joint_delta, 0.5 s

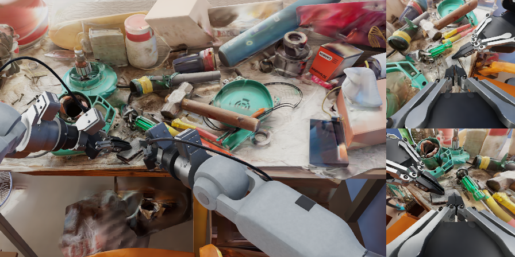R joints 5 88 -50 55 69 -21 7, 717 256 23, 61 62 -49, 71 -71 -1, 0. L joints 140 54 -55 -46 -106 -10 56, 701 288 28, 40 -63 -67, -84 -54 1, 5. Camera 185 87 724, 64 5 -77, 8 -100 0

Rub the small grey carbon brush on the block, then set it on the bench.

R500501500499501496500500 L472491511440512498458495
